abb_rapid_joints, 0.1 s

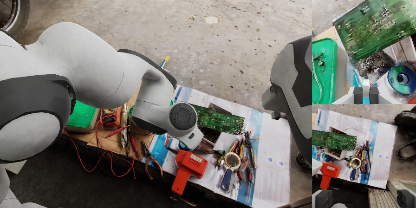R joints -10 -34 -15 -147 -8 112 27, 323 -399 370, -1 3 -100, -3 -100 -3, 78. L joints -32 19 -7 -136 63 159 -17, 392 -111 108, 37 5 -93, -53 -80 -26, 8. Camera 6 -100 840, 54 8 -83, 15 -99 0
T_ROB_R: MoveAbsJ [-10.3,-34.5,-15.5,-146.7,-8.3,112.0,26.5], vmax, fine, tool0;
T_ROB_R: g_MoveTo 78.0;
T_ROB_L: MoveAbsJ [-32.1,19.1,-7.1,-135.9,63.2,159.5,-17.0], vmax, fine, tool0;
T_ROB_L: g_MoveTo 8.0;

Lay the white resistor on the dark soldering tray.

T_ROB_L: MoveAbsJ [-34.2,26.5,-4.1,-130.4,70.0,160.9,-23.3], vmax, fine, tool0;
T_ROB_L: g_MoveTo 3.8;
